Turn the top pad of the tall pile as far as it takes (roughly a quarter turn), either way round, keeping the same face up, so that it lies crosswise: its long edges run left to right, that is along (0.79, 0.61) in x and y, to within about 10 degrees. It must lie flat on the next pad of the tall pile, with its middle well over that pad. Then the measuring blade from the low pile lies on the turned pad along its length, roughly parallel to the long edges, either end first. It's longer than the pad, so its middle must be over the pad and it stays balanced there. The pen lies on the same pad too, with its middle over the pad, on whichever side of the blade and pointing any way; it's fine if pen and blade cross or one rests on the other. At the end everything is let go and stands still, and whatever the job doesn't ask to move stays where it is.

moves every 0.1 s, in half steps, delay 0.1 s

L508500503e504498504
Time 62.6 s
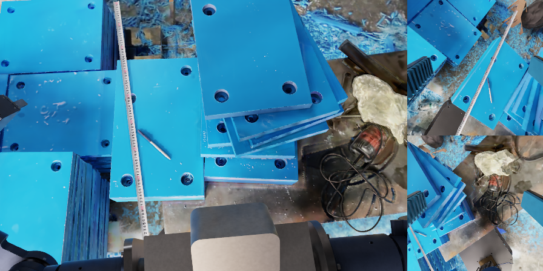C572 R628663297495582557581536455091e669645220 L388687319495582557573464558092e342667265

L529504511495498493500e512488517
L558508523489496487500e527480533
L587512532486494483500e542470548
L613516537484492480500e559466562
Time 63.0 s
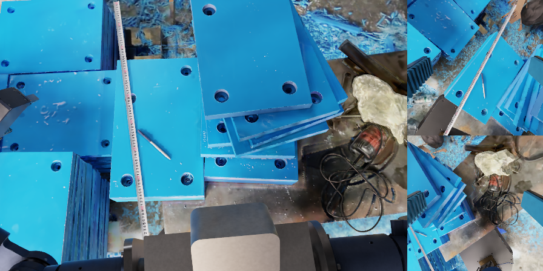C572 R628663297495582557581536455091e669645220 L399688324501586552567461563092e347663271

L633524538480486478500e574462569
L651534536474482478500e590462573
L662544531472478477500e604466572
L670554526474472480500e616472569
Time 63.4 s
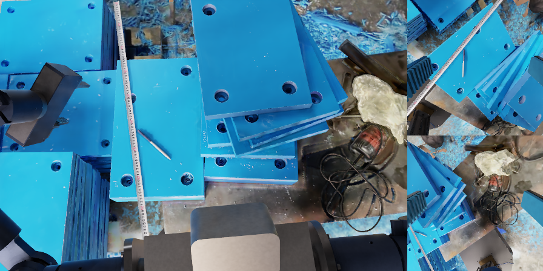C572 R628663297495582557581536455091e669645220 L435696333512593535546463581092e368656286

L673564520474466482500e627480562
L674568512475464484500e632486552
L664572507479462486500e631494540
L657576500481462488500e632502530
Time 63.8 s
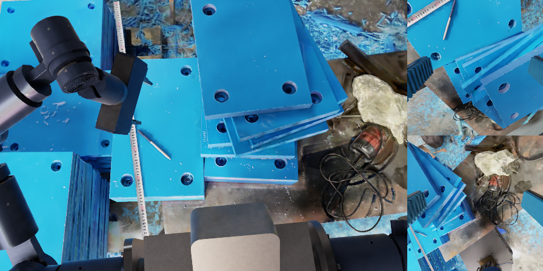C572 R628663297495582557581536455091e669645220 L471710336516596523515475595092e394654296

L639572495485464491500e621508517
L627570492489468493500e616512509
L605562492492472495500e596514501
L587552490494476495500e581514497
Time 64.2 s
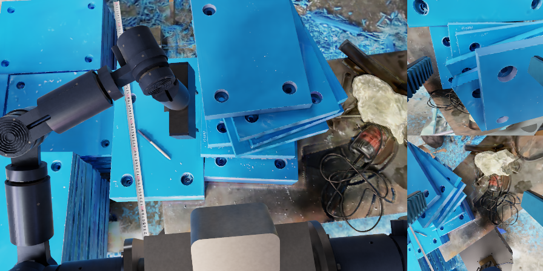C572 R628663297495582557581536455091e669645220 L496724335517597519490482598092e415655299

L563538490496484496500e557512495
L535524493498490498500e532506497
L512510497e514502497
hold
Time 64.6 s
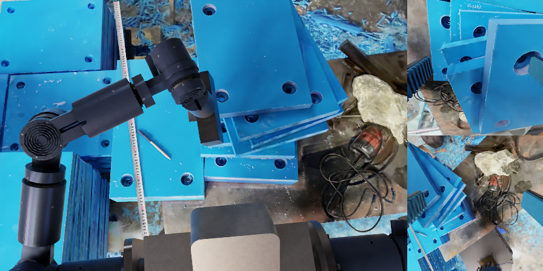C572 R628663297495582557581536455091e669645220 L503728334518596519484484597092e423657298

hold
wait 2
R498500504498502502500e496494504
R489498515494506503500e485474511
R473498530485512507500e470450523
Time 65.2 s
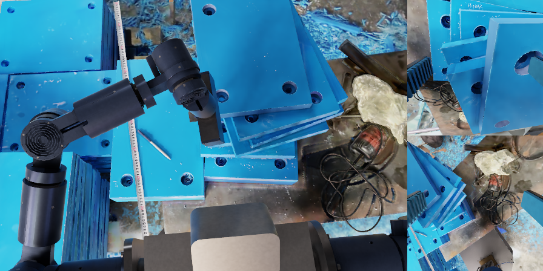C572 R626663299495584554579536450091e665640223 L503728334518597519484484597092e423657298

R459500548479518510500e454428542
R448506565475524512500e440416561
R438516583473528512500e424410581
R427530598471532509500e408412604
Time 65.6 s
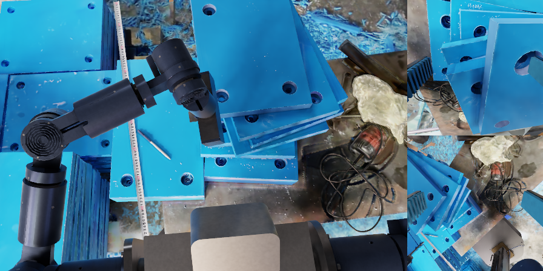C572 R616664312496591541567533433091e654627235 L503728334518597519484484597092e423657298

R416550611471534507500e394424625
R407570616471534505500e387444640
R399590617474536504500e378468651
R391614613476534502500e371494653
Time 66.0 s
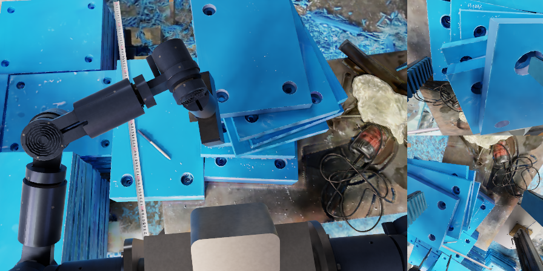C572 R596678337499598522544520412091e631616262 L503728334518597519484484597092e423657298

R386632602478530502500e372518649
R386642586480526500500e377542637
R387648566484522501500e385558620
R393640546486518501500e399564595
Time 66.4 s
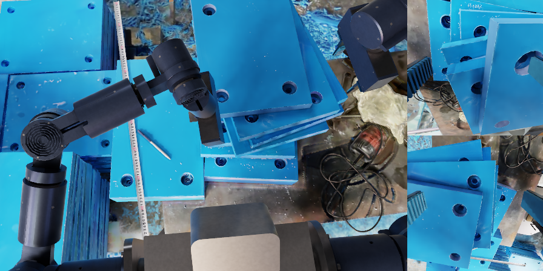C572 R570710357501600507522506403091e604623292 L503728334518597519484484597092e423657298

R401630529488516501500e408568578
R416610514490512501500e427560556
R437582504494508501500e448548537
R464548501e472526518
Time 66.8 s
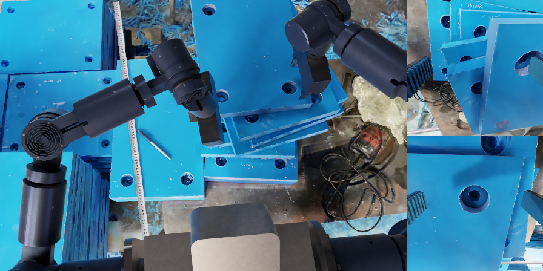C572 R554730360500600501514501401091e591633303 L503728334518597519484484597092e423657298

R486518501e489510507
R498504500
hold
hold
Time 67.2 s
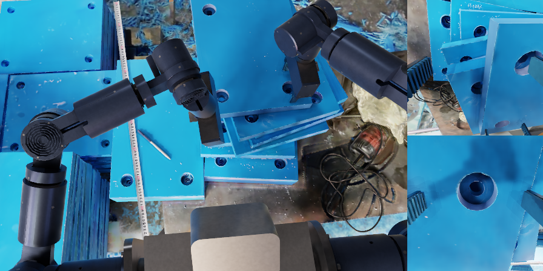C572 R553732360500600501514501401091e589635305 L503728334518597519484484597092e423657298

hold
R500502498498500502460 L500504500500500500460
R502502498498502502460 L500506500500500500460
R502504498500502500460 L498508500500502500460
R500504498500500500460 L498508498502502500460
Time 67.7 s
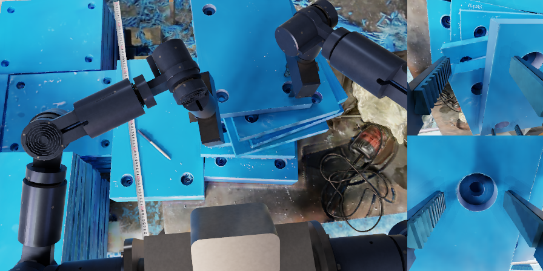C572 R553732360500600500513500401042e589635305 L503729333518597519484484597042e423657299

R500502498500500500460 L500508498502500500472
R502502498500500500475e515502507 L500508500500500500490
R502504498498500502495e517504508 L500508500
R502504498 L498508500
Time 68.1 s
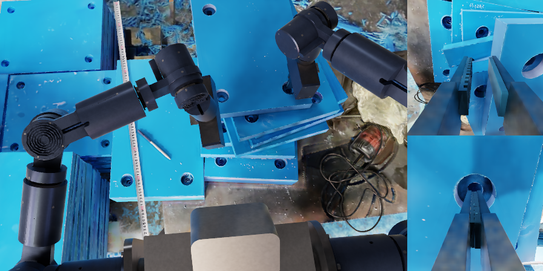C572 R554733360500600500512500401000e591635306 L503731332518597519485484597015e423658299

R500504496 L498508500
R502504496 L498508500
R500510498 L500516500
R500516500 L500524500
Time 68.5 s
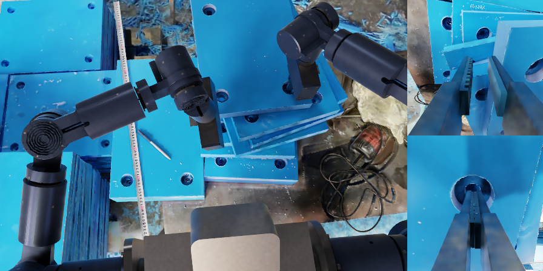C572 R554734359499600500513500401000e591635306 L503733332518597519485483597015e423659299

R500516500 L500526502
R500514500 L500526504
R500510496500500500514 L499522508
R501506492500500500507 L499518510
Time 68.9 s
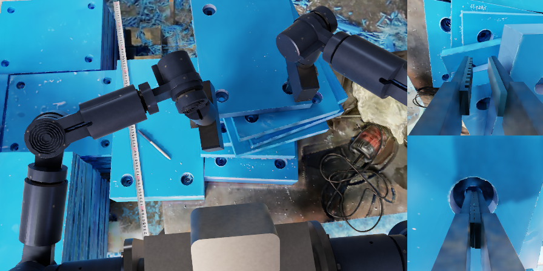C572 R554737359500600499513499401007e591636306 L503739333518597519485484597015e423661300

R501502492 L499508510
R501500492 L497502510
R499500492 L497500506
R497500492500502500500 L496500502502502500500
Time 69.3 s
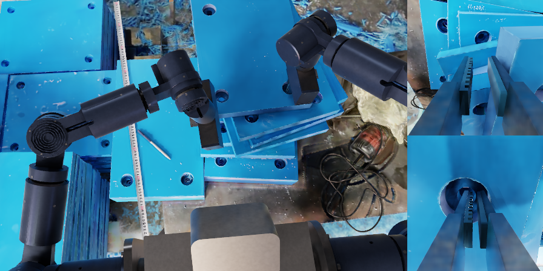C572 R554737357500600500513500401004e592635306 L503740335518597519485483597015e422662301

R497500490500506500500 L492500499
R495500488500506500505e508494497 L492500499502504500500
R492498483500506502505e509492495 L488500499502504500500
R492500481500508502500 L486500497504504500500
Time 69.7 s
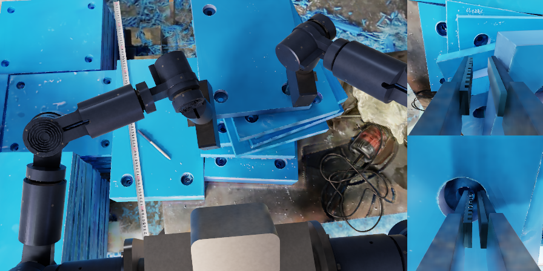C572 R553737355499600501508501400006e591633304 L500741334518596520487482598015e419662301

R490500477500510500500 L482498498504506500500
R486500475500512500500 L480498500504508500500
R484500472500512502500 L480500502504508500500
R486500473502512502500 L480500502504508500500
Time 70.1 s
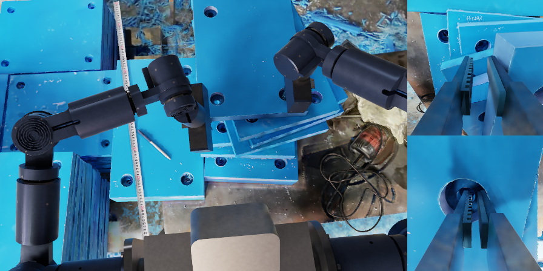C572 R550737351498600502500502400005e591631301 L497741333518596521492480598014e415661302

R488500475500510500500 L482498502504508500500
R486500475500510500500e504494496 L482498504506508501500
R484500474500512502500e507494495 L481498506506508501500
R484500476500512502500 L481498506506508501500
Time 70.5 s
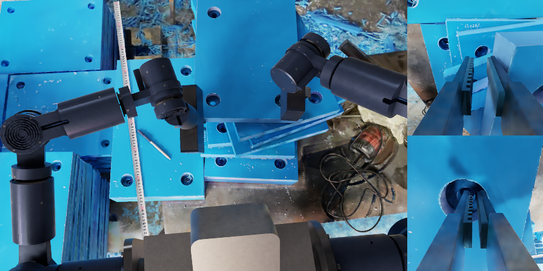C572 R547737346498600504490503401005e590628298 L492741333519595523500476597013e410661302

R482500474500514502500 L479498506506508503500
R484500476500512500500 L481498506506506503500
R482502478500512502500 L481498508506508501500
R480502478500514502500e502496496 L481498510506508501500
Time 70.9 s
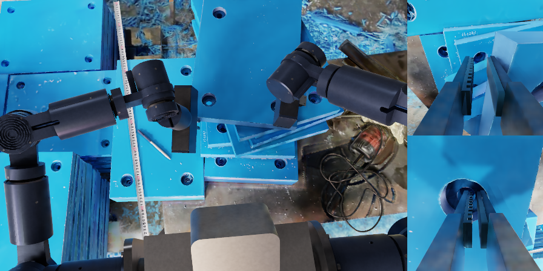C572 R544737343497600505481504402005e588627296 L488741334519595525505473596013e406660302

R480500476500514502500e502496498 L479500512506508501500
R480500476500512502500 L479500512506510501500
R482500478500512502500 L483498510506508501500
R480500480500512502500 L483498514506508503500
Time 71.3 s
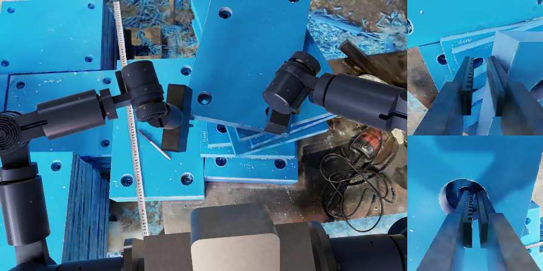C572 R540737339496600506471504404005e587626294 L484741336520594528512469595013e401661302

R476500482500514502500 L480498518506508503500
R474500482500516504500e496502500 L480500518508508503500
R476500482500516504500e500502502 L480498518508510503500
R479500484498512502500 L484498517506510503500
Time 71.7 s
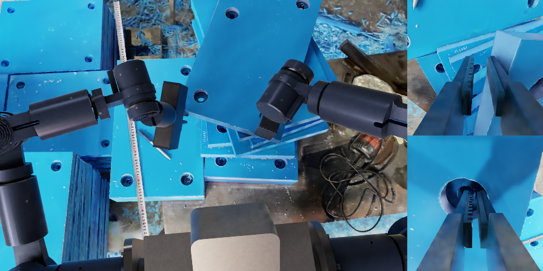C572 R535737336495600507460504408005e584625292 L480741340520593531519465592013e397661301

R477500486498512502500 L486500517506508503500
R473502485500516502500 L484498523508510503500
R500500500500500500500 L500500500500500500500
R500500500500500500500 L500500500500500500500
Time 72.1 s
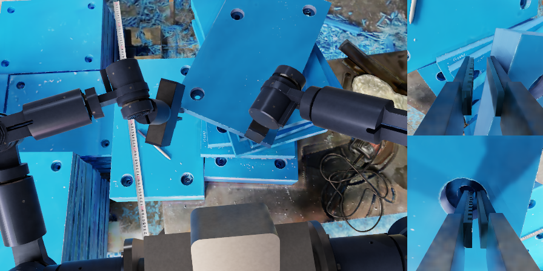C572 R532737334494600507454503411006e582625291 L477740342520593532522464591013e395662301

R504500500 L498500504
R506500501 L498500504
hold
hold
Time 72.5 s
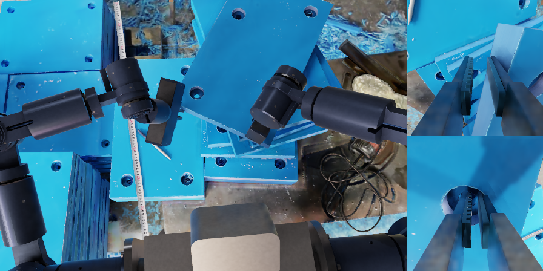C572 R532737333495600506453503412006e583625291 L477740342520592533525463590014e395662301

hold
R498502496500498500500 L500498500500498498500
R499504494500494500500 L502498502500496496500
R496502496500498500500 L500500504
R494500495 L497500506502500500500
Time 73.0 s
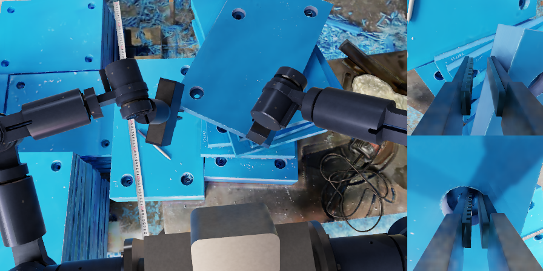C572 R532737333495600507454504411006e583625291 L477740342520592533524463590014e394662301

R490500495500504500500e505504511 L493498507502502500500
R488500495500508502500e505504511 L491498509502504500500
R485502493498510502500 L491498515504504502500
R481502490498512502500 L488500519506506503500
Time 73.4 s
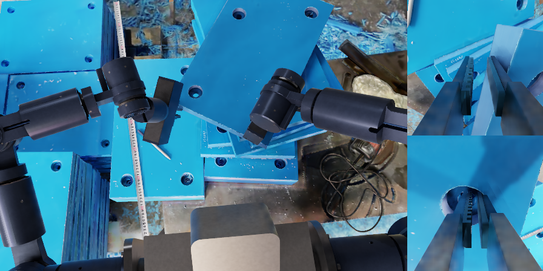C572 R530737333494600508450504414005e582625291 L476740344520592534527462588013e393662301

R477500492500512504500 L488500521508508503500
R474500494500514504500 L488498525508508503500
R474500494500516502500 L487498527506510503500
R475500492500514502500 L487498527506510503500
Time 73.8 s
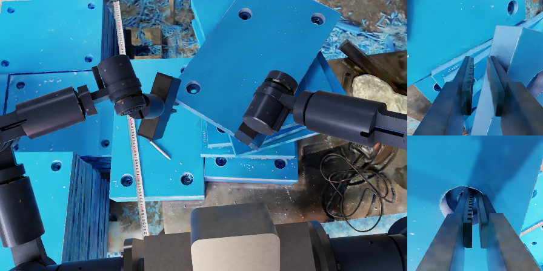C572 R525737332493599508440503420005e579626290 L472740349519591537535459584013e392663301

R475502492500514504500e495506508 L488500525506508503500
R474502496500514504500e497508512 L490500525506508503500
R474500500500512504500 L491498527508508503500
R474500500498514504500 L491498527508508503500
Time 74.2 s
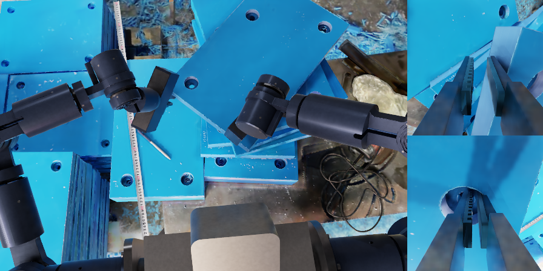C572 R520737332492599509431501427005e576627290 L470740355519590540544456578013e390664301

R476500500498514504500 L491498527506508503500
R476502498500514502500 L491498527506508503500
R480500498500510502500 L494500522504506502500
R482500500500508502500e497508512 L496500522504506502500
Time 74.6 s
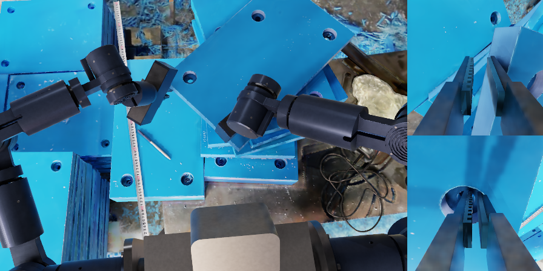C572 R516737332491599510426500433005e574628290 L468740360519589542549454574013e389665301

R480500504498512504500e499510514 L498498526506508503500
R478502504498512504500 L497498528506508503500
R478502504500512502500 L495498530506508503500
R478500504500512504500 L495498528506508503500
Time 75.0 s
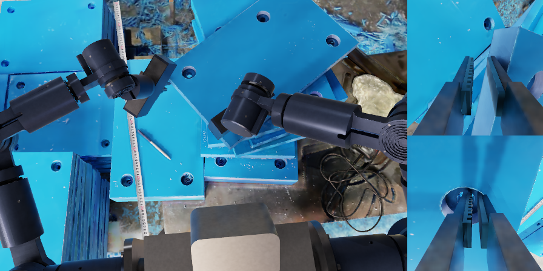C572 R511737334490599511419498441005e571631291 L466740366519588544556453568013e389667302

R480500502498512504500 L498500524506506503500
R482500504498512502500 L500498526506506503500
R481502506500512502500e495514514 L499498528506508503500
R479502508500510504500e497512516 L499500528504508502500
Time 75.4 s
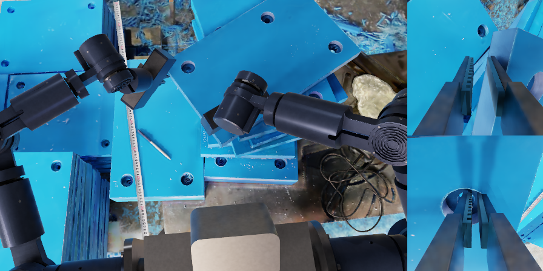C572 R508737335489599512414496449005e569633292 L465740372519586547562452563013e390668302

R479500510500510504500 L499500528504506504500
R479500508498512502500 L501500528506506503500
R481502506498510502500 L502498526506508503500
R483502508500510504500 L502498526504508502500
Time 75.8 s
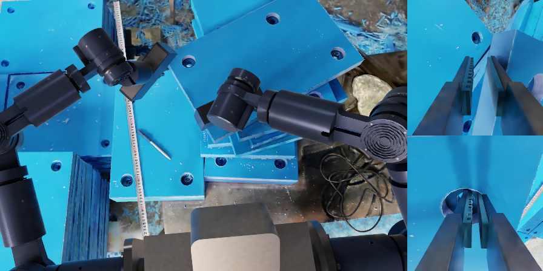C572 R504737337488599512411495455005e567635293 L465740377519585549566452558013e392669303

R483500510500512504500 L504500526504506502500
R481500512498512502500 L503500528506506503500
R481500512498510502500 L505498529506508503500
R483502510500510504500e495514514 L504500526504508502500
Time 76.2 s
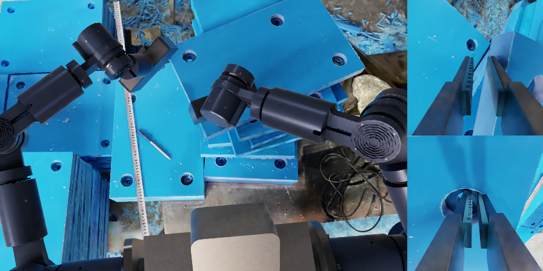C572 R500737340487598512407492463005e564638294 L465739384519584551572453551013e394671304

R483502508500510504500e499512512 L504500524504506502500
R485500513500510502500 L506500525504506502500
R485500515498510502500 L508500527504506502500
R483500514498510504500 L508500527506506503500
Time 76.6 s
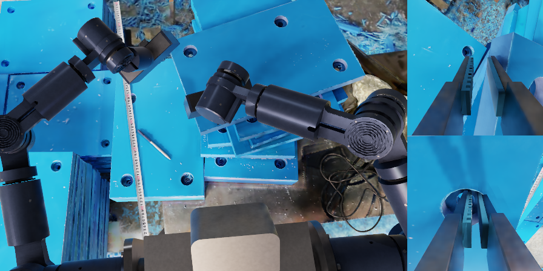C572 R498737344486598513405491471006e562641296 L465739390519583552576453546013e397673305

R485502513500512504500 L508500527506506503500
R485502513500512502500 L508498527504506502500
R485500513500508502500 L508500523504506502500
R487500513500508504500e497518514 L508500525504506502500
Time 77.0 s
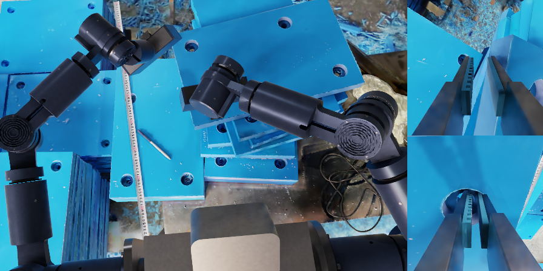C572 R495737346486598514403489477006e560644297 L466739395519582554579454541013e401675306

R486500517498512504500e497520516 L510500525504506502500
R486502517498512502500 L512502525504506502500
R484502517500510502500 L512500527504508502500
R484502517500510504500 L512500525504506502500
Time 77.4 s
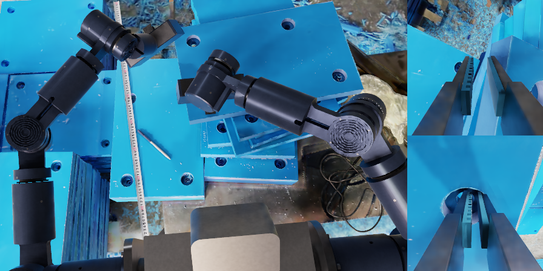C572 R492737351485598515402487486006e558648299 L467739402520581556583456534013e406678306

R487502515498510504500 L510500523504504502500
R497486508 L499488510
R506470501 L486476501
R528438497 L462454495
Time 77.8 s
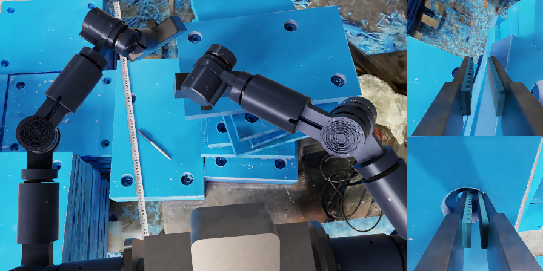C572 R492733352484598514402485490006e560646298 L467736403521580556585457531014e406676306

R553412493 L442434495
R577416493502500500513 L458412498494498497536
R593432489502500500513 L484398499488496497536
R557460495 L498438500492496497518
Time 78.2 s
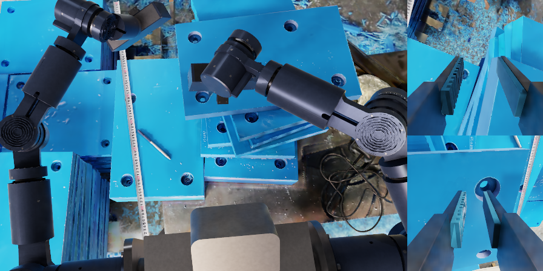C572 R506718349484598514402485490019e568636296 L459720403520583553584458534050e404672305

R514486501 L504484498
hold
hold
hold
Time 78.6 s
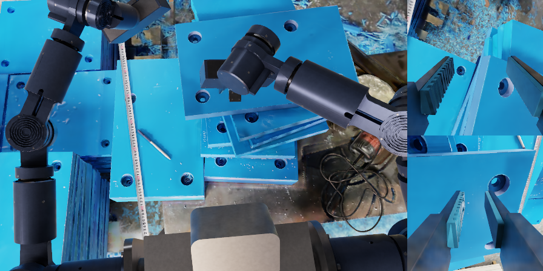C572 R508717349483597515402485490019e573632295 L460717403521583552584457534050e407672305

hold
L498544480488496495500e488516505
L489650423457490488500e461558512
L478752341423484481500e434608514
L485668384449488489500e453576508
L482666348441486491500e448586497
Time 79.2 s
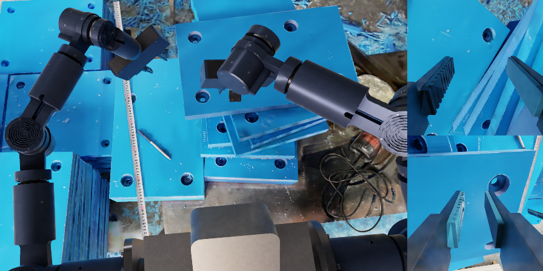C572 R508717349483597515402485490019e573632295 L457753381526594521576467556050e399686306

L476710261415478488500e427624483
L479634335444488495500e449584485
L484584364456492496500e464564481
L488570370458490498500e466558481
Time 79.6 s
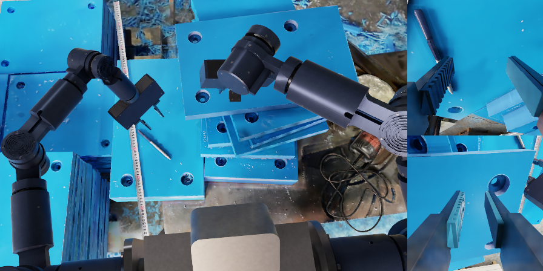C572 R508717349483597515402485490019e573632295 L455783343532593480568492573050e389702304

L492536433478496500500e485530489
L497506490
hold
hold
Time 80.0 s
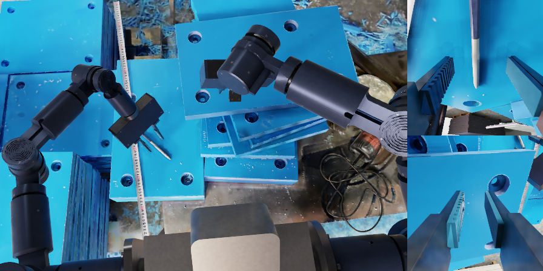C572 R508717349483597515402485490019e573632295 L454788334532590471567500575050e387707302

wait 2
L500502498
L498504498
L498504500502498500500
L498504498
L498506498
L498506498
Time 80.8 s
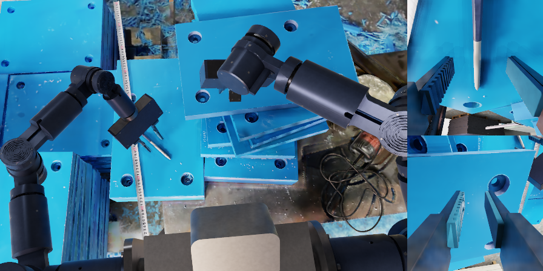C572 R508717349483597515402485490019e573632295 L453789334532591472566499575050e385707302

L498504498
L498504500500498500500
hold
L500504500
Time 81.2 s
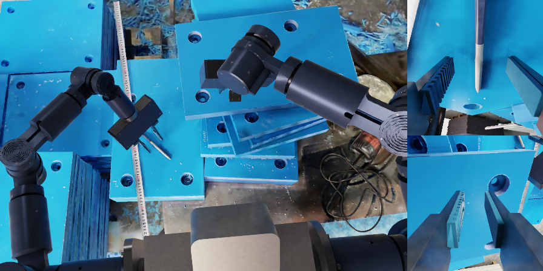C572 R508717349483597515402485490019e573632295 L453790333532591473566500575050e385708302

hold
L500504498
L500504498
L500504500
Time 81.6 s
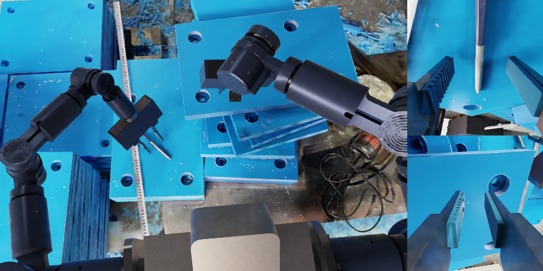C572 R508717349483597515402485490019e573632295 L453790333532591473566499576050e385708302

L500504500
L500504500
L500504500
L500504500
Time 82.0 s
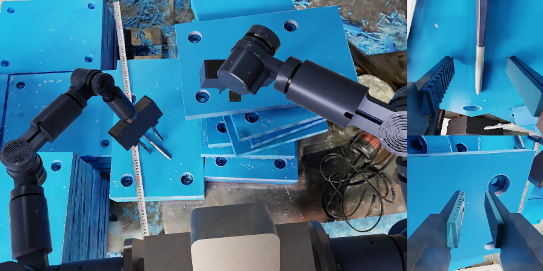C572 R508717349483597515402485490019e573632295 L453791333532591473565499576050e385709302

L502504500
L500500500
L500500500
L500500500
